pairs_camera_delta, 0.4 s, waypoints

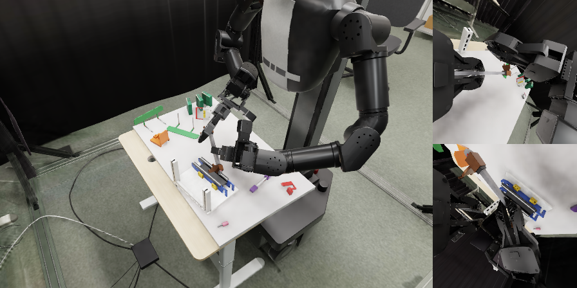R -62 -15 1110, -58 81 -6, 15 3 -99, 17. L -5 24 1160, -46 -10 88, 87 14 47, 10. Camera 964, 0 -72 -70

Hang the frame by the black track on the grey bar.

R: position x=-18 y=+44 z=-27 rotation rx=-5.0 ry=-6.5 rz=+13.8 grip=-1 | L: position x=-14 y=+24 z=-21 rotation rx=+6.2 ry=+4.3 rz=-19.2 grip=-10
